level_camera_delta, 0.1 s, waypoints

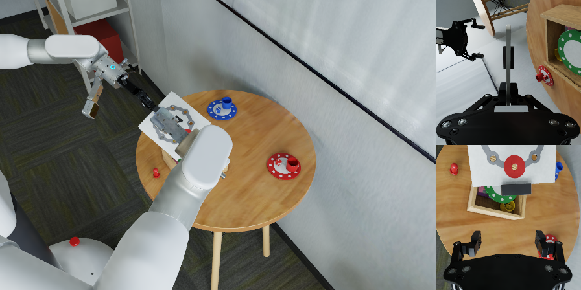R -15 700 564, 0 79 62, 68 -46 58, 69. L -156 700 737, 77 29 -56, 1 88 47, 4. Camera 911, 2 75 66, 100 -2 0

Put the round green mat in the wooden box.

R502494494500504504499 L520492478501509498496
